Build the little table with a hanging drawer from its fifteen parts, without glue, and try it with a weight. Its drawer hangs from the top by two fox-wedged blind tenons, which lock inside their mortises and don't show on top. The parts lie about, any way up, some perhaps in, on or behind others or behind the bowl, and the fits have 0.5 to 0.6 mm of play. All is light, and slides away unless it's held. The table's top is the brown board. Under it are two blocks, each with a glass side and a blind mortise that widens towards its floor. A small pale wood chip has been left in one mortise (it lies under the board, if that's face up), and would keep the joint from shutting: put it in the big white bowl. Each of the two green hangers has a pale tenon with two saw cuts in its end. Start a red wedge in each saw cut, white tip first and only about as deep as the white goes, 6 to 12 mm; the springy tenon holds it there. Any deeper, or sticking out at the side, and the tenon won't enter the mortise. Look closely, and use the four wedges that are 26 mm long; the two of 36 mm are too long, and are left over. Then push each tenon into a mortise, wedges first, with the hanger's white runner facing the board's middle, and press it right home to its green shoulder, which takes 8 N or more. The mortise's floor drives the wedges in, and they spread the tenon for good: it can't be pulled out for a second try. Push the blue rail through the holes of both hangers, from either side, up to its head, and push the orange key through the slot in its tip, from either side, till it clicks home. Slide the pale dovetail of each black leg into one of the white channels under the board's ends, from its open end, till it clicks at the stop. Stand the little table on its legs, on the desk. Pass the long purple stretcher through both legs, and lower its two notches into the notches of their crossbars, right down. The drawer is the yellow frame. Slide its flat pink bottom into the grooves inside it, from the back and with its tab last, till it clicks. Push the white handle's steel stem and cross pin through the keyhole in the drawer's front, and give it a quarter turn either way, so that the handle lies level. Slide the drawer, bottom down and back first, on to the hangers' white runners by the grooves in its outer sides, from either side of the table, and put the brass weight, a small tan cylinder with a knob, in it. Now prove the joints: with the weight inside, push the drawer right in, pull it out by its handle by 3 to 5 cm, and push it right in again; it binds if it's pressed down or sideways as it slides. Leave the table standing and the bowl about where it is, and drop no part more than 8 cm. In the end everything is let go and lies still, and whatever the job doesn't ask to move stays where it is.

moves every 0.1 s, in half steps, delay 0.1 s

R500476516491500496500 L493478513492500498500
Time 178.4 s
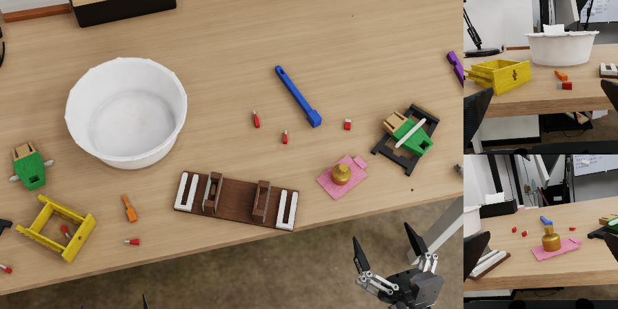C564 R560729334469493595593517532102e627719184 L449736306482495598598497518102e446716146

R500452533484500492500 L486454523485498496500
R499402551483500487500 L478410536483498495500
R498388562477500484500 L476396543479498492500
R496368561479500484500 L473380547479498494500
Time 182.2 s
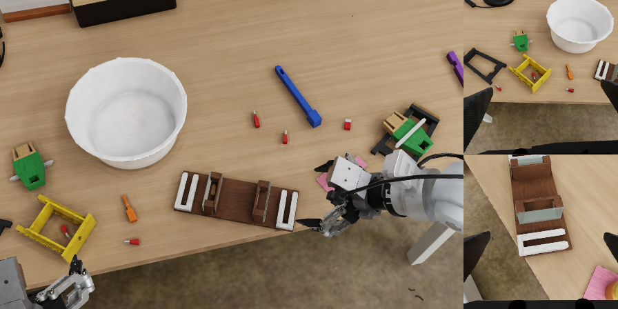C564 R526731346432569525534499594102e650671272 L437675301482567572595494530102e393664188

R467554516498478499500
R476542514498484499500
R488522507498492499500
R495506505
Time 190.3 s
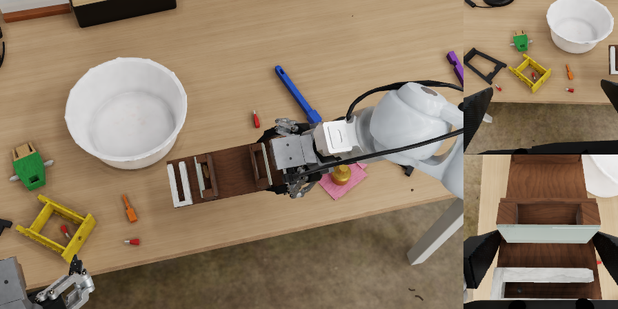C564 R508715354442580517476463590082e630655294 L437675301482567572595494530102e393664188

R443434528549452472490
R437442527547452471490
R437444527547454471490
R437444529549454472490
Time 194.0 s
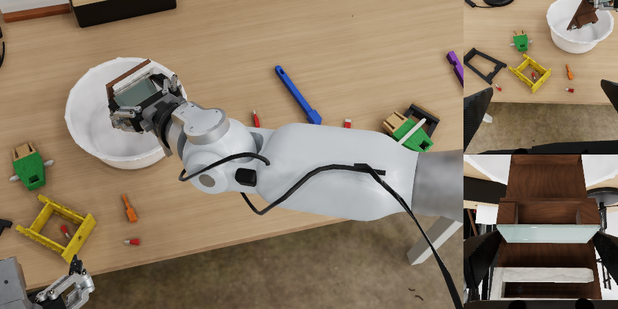C564 R453706386446548569421500439082e578644310 L437675301482567572595494530102e393664188

R506532485519500515490
R508532484517498515490
R512526487519500515490e518554503
R511526489519500515490e514560502
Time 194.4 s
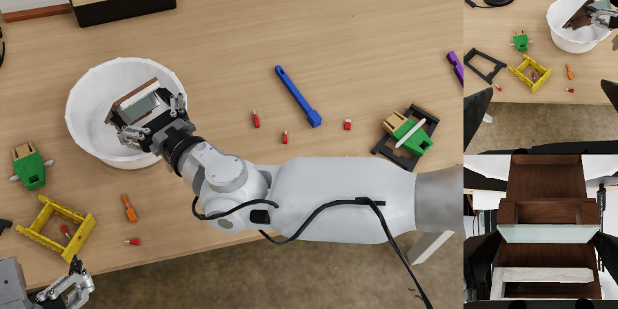C564 R454710383441529575421500438082e581653311 L437675301482567572595494530102e393664188

R508528486517500515490
R511524489515500512490
R507522489512500509490
R506518491509500506490
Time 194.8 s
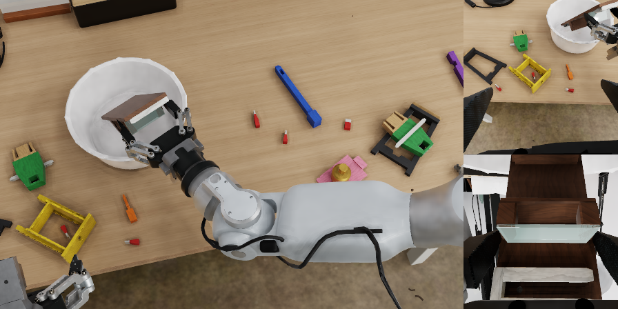C564 R456713381438513578422499438082e583663311 L437675301482567572595494530102e393664188

R506516493509500506490e507542496
R506514493510500509490e510550494
R511516499508502508490
R510510503505502505490
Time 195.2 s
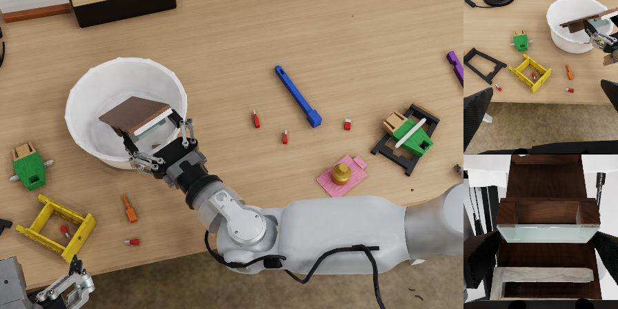C564 R456716379437503578422500437082e583670310 L437675301482567572595494530102e393664188

R503504503e507524496
Re507518496
R503500503
R503498505
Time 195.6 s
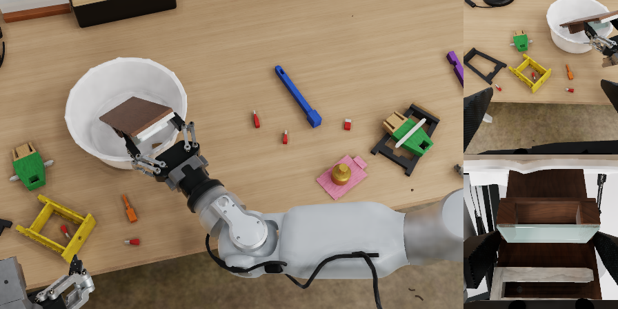C564 R457717379438501578422499438082e584674309 L437675301482567572595494530102e393664188

R503498503
R503498503
hold
hold
hold
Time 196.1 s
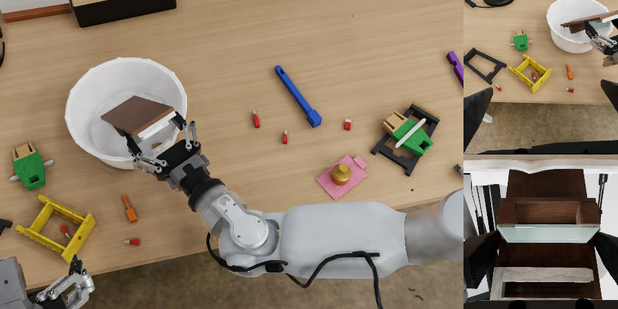C564 R457717379438501578422499438082e585674309 L437675301482567572595494530102e393665189

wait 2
R503498497504500501490 L499512529497506495500
R504498493509500504490 L500526556494510492500
R507504489509500506490e511540490 L500544585491514485500
R507510489507500506490e514550487 L502550604490520483500e492440523
R510506494506502508490 L492554608488518482500e488378513
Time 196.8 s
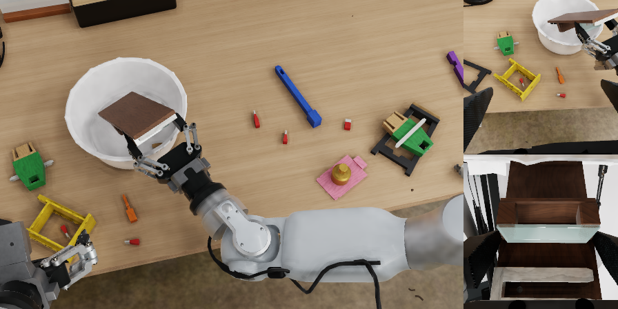C564 R458715378437494578422501437082e585678308 L439681313493570571597488521102e393668196

R510502494506502508490 L483556618488520484500e496338524
R505506495e511536489 L477560620486518484500e504334540
R499508496e514538487 L465562623486518484500e513332553
R504506501 L452554609487514488500e519346553
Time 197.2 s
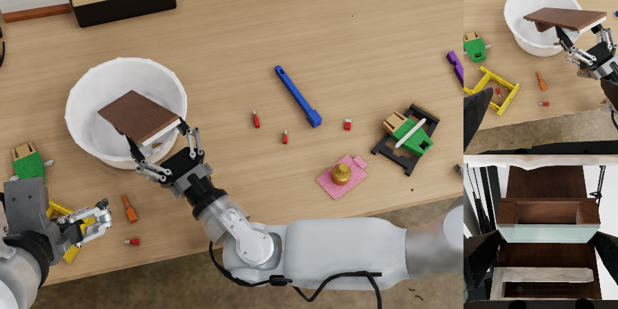C564 R459715376438489578422500438082e587684306 L445687328508574567597480510102e392653201

L441544592489508493500e522366549
L437526560492502498500e519406530
Re506514493 L448510526e510456509
Re506514493 L478500505
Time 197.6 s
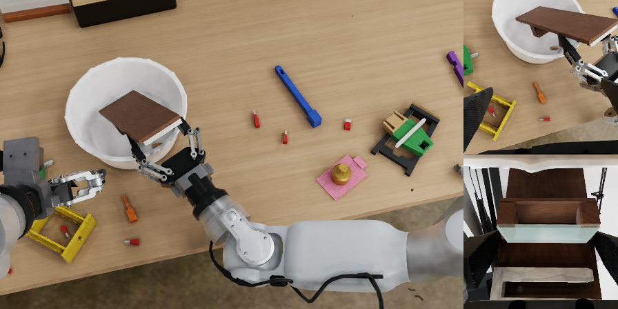C564 R459715377438489578422500438082e588686305 L439694341516577562597475505102e395635208

hold
hold
hold
hold
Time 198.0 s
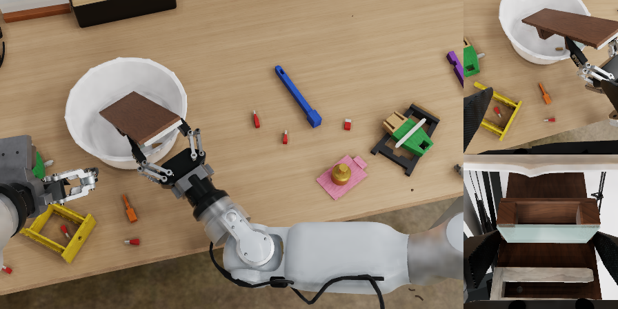C564 R459716377439489578421499438082e588688305 L438694341515577562597476506102e395634208

hold
hold
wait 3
R491502510490500491490
R484502521478500482490
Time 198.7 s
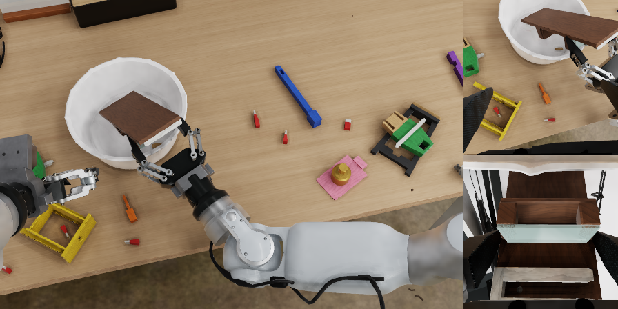C564 R459717377438492578421499438082e588687305 L438694341515577562597476506102e395634208

R478464527471498478490
R475440531467498475490
R477438525466500472490
R478440519466500472490
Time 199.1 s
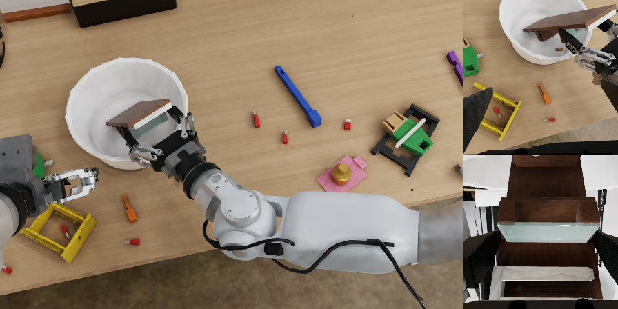C564 R456717382440524576421499438082e588676308 L438694341515577562597476506102e395634208

R479432515464498472490e462428513
R486424521464500472490e450422510
R488392524473502478490
R490370522480502482490
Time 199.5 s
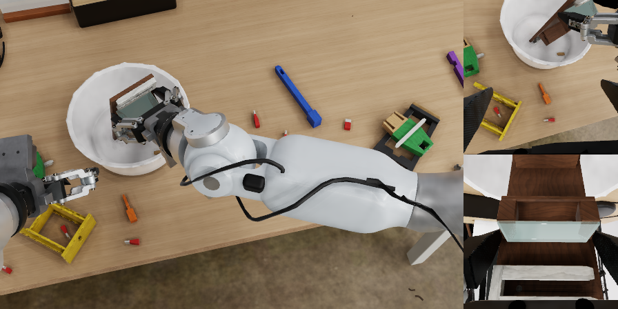C564 R454709382449558563422499438082e581661310 L438694341515577562597476506102e395634208

R511366511476512496490
R531372500469524506490e486408490
R552416485462534513490e508426492
R565446480457542515490
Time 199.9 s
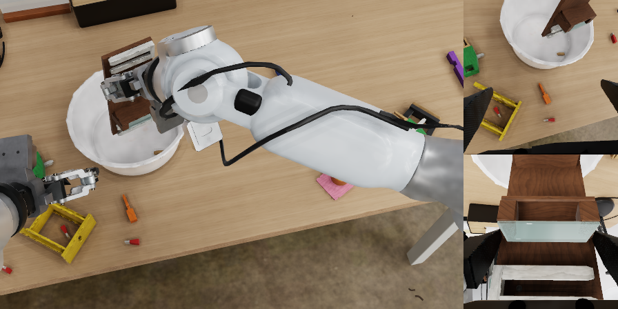C564 R458688381456573552415486449082e575646310 L438694341515577562597476506102e395634208

R571492473452544518490
R569508473452544518490
R569538466450542518490
R566562462448542517490e558520499
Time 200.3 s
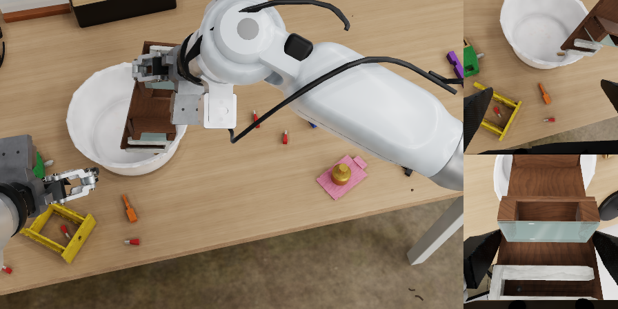C564 R472687375461584537408462489082e582644310 L438694341515577562597476506102e395634208

R570570463448542517490e565522496
R573568466450542516490
R572570463448542517490
R567568460447542519490
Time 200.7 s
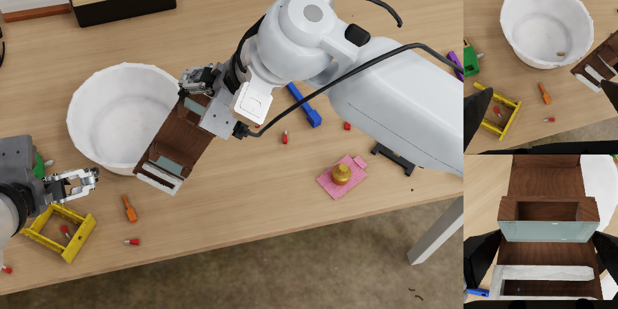C564 R487700367457589516418455534082e595650309 L438694341515577562597476506102e395634208

R566570462447542519490e575542481
R568576460447542519490e577542475
R572590463448542515490
R568602460448540515490
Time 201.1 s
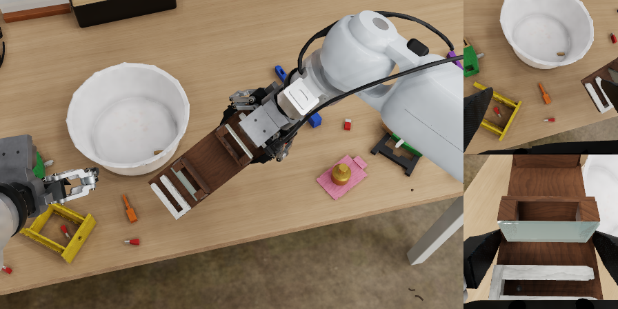C564 R501714360447585498442465573082e611661305 L438694341515577562597476506102e395634208

R558608461452536516490
R554612467457534515490
R545602471464528511490
R538588475471524509490
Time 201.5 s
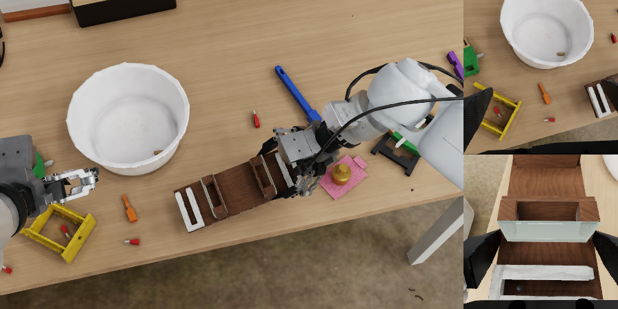C564 R512736353435575487467488594082e623674297 L438694341515577562597476506102e395634208

R523564483479516509490
R517552490486510505490
R507538496493506502490
R501530498
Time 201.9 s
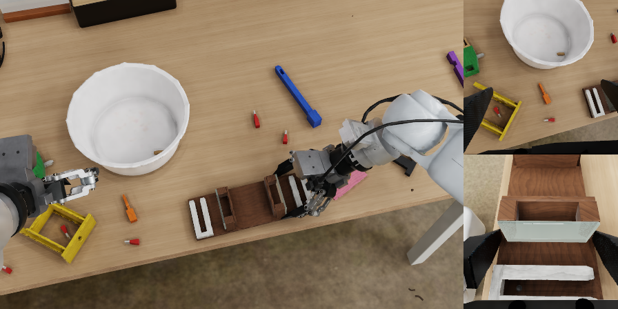C564 R517749351431571485477499597082e627681293 L438694341515577562597476506102e395634208

R501518498
R499508498
R499504498
hold
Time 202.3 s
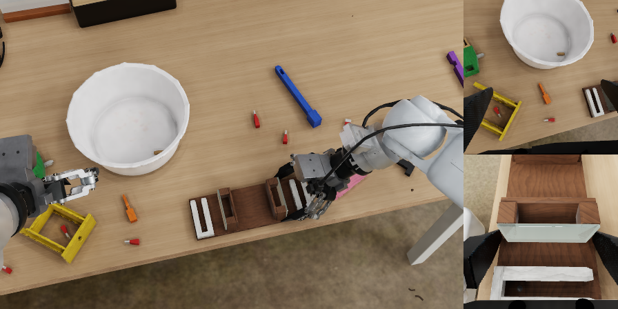C564 R518751351430570485478500598082e626682293 L438694341515577562597476506102e395634208

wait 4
R498502499500500500514
R498502499500500500514
R499500498500500500512
hold
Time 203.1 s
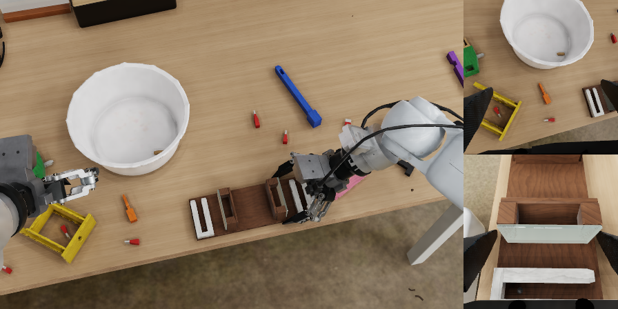C564 R517752350430570485478500598093e626682293 L438694341515577562597476506102e395634208

hold
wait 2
R519480505
R537462510
R539454517
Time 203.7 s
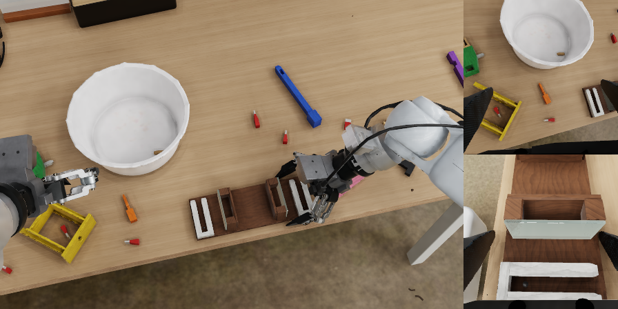C564 R520751350431570484478501598095e628682292 L438694341515577562597476506102e395634208

R529452516
R514468510
R504482509
R497490503
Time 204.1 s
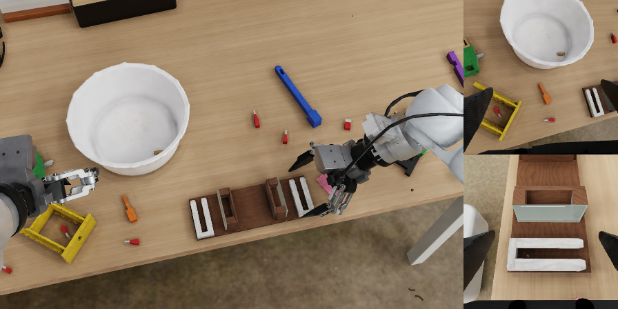C564 R525745352431570484478500598095e631679291 L438694341515577562597476506102e395634208

R497490503
R497490505
R497490505
R497492503
R498496501
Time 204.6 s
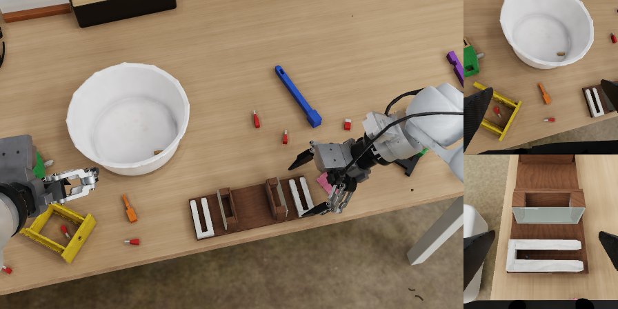C564 R525744352430570485478500598095e631679291 L438694341515577562597476506102e395634208

hold
hold
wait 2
R527482509501510502475 L509512506507512514460
R551464520502522507475 L515524512513526528460
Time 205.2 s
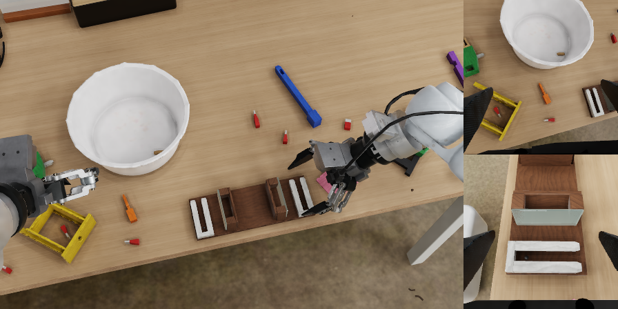C564 R525743352430570485479499598091e632678289 L438694342514576563598478504097e395634208

R588458534504538509482 L535538507515544537460
R605466532506546510495 L538544506517552544460e505488514
R620486532506548510500 L537548500515554545467e507478512
R617500529505548512500 L534546497512556547480
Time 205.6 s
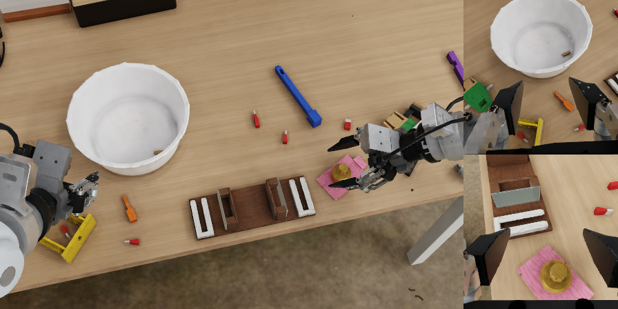C564 R544733362424564510509494599070e646674276 L443700345513571569595510472041e396633210

R620512530505552512500 L528542497513558545493
R622512530503552511500 L526542495513558545500
R619520527503548511500e538480425 L520542493511556544500
R617528529504548509500e528482439 L521540491509558544500e513472520
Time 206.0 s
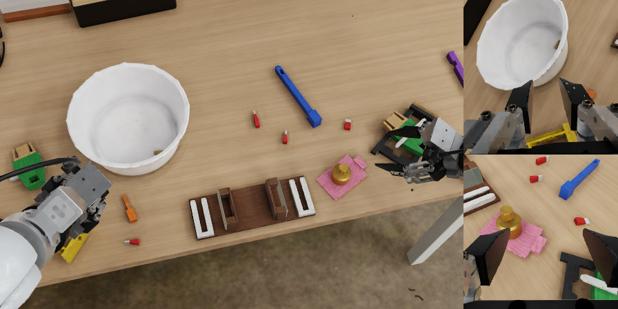C564 R568731372428555542546492588070e658669259 L448708345518569570565544439028e397630213

R598544522502540507500 L514538495511558544500e513474522
R577552514502532507500 L507538496511556544500
R558550509500524506500 L508538494510558542500
R549546503498518501500 L509534496512558542500
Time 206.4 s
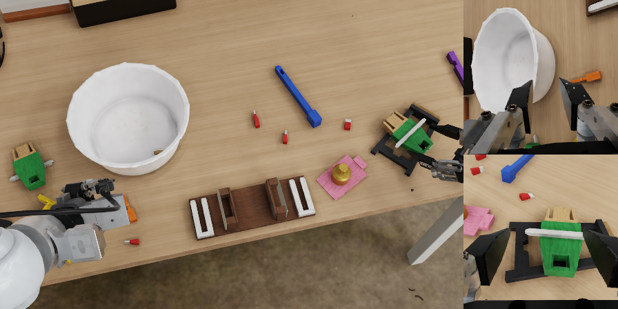C564 R586737378439548563569493572070e662667251 L452716343526570566515565425028e400626218

R529528499498510499500 L507530498512558540500
R514516495 L511528497511560538500e508498523
R509510496 L505524497513560538500e506504522
R507510496 L507524496513560537500
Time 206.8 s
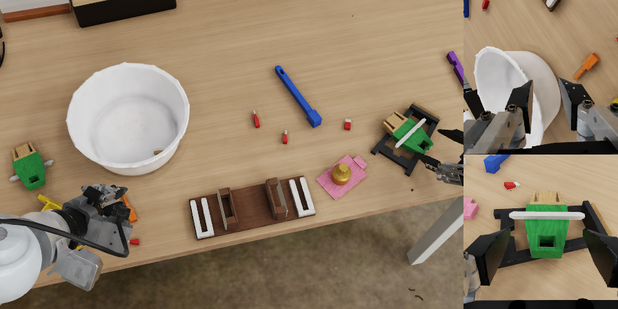C564 R590740379442547566573494568070e662667251 L454722342532574560461568438028e402623223

R507510496 L507522496513560537500
R507510496 L504524493513560537500
R505508495 L504520493513562537500
R503504497 L502520492511560536500
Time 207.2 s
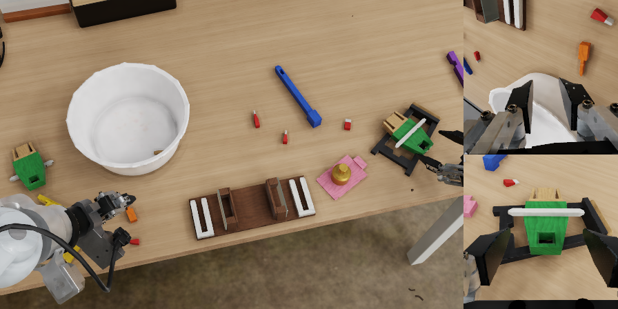C564 R591741379443548566573494568070e662667251 L456727341537578551421555473028e405622228

L502518492512560534500e507504520
L503518488512562534500e507502520
L505514489510562532500
L505514489508562533500
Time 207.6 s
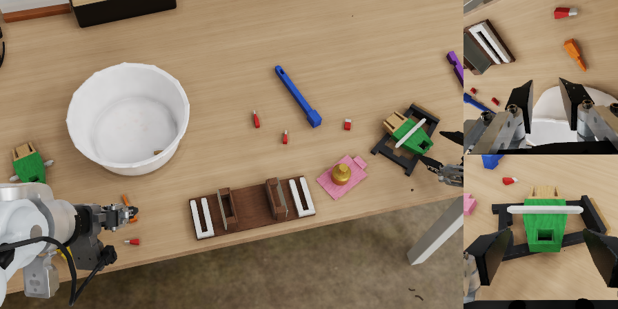C564 R591741379443548566573494568070e662666251 L456731338537583541407532519028e407621233

L501516490506562533500
L503514488504562530500
L501512490503562530500
L499512489500562531500e552468547
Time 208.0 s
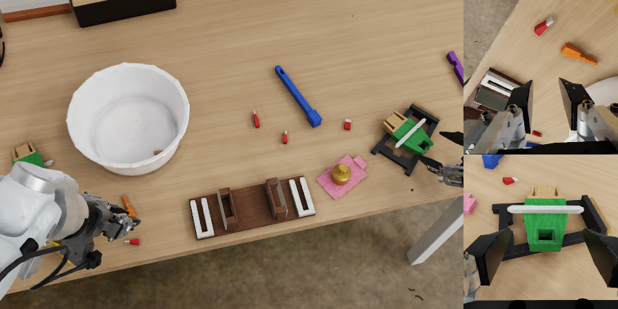C564 R591741379443548566573494568070e662666250 L456734336533590528422508563028e414617241

L498512491496560532500e559468551
L496512491494560531500
L496510491492556531500
L495510488490552530500
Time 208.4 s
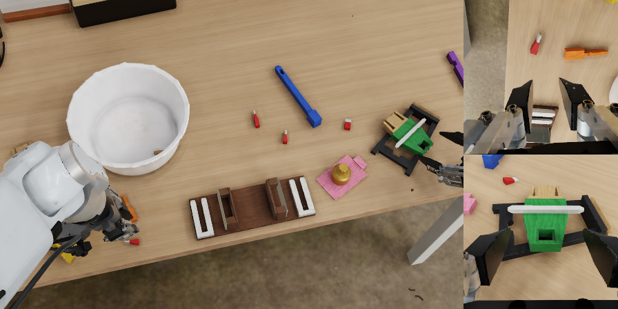C564 R591741379443548566573494568070e662666250 L456736334520597513458497591028e425611251

L499506489489544526500
L498504491489536524500
L499504496491528518500
L501504496493520513500
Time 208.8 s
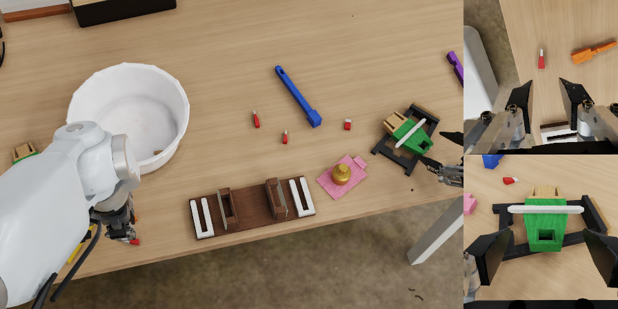C564 R591741379443548566573494568070e662666250 L455737332504600502489499599028e437608258

L497502497496510507500e502508507
Le492508500
hold
hold
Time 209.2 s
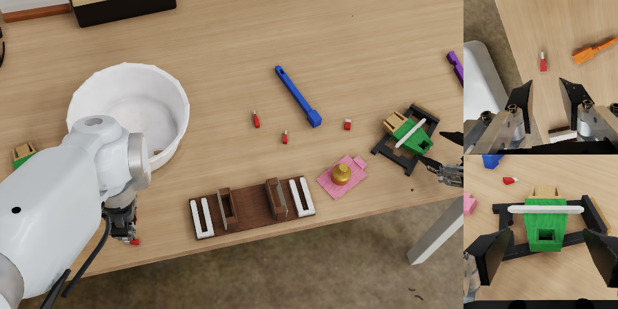C564 R591741379443548566573494568070e662667251 L455737332499600499496501600028e439609260

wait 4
R485512517 L501526498
R471526532 L499552498
R465524540 L497560495
R472514542 L497554497
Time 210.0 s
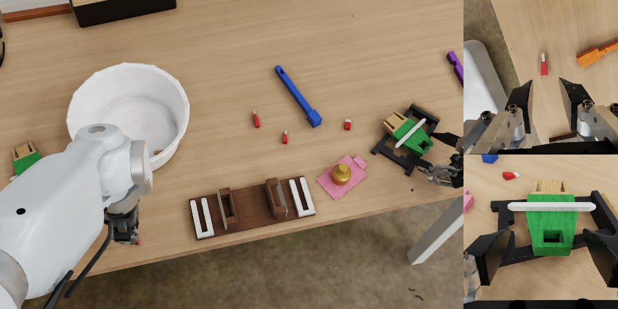C564 R587746381443549566573495568070e660671254 L455744331500600499496501600028e438612262

R485504533 L500534500e483532508
R490498522 L500520500e481524503
R498492514502500499460 L504506501501498498473
R497492510502500499460 L502502501500500500473
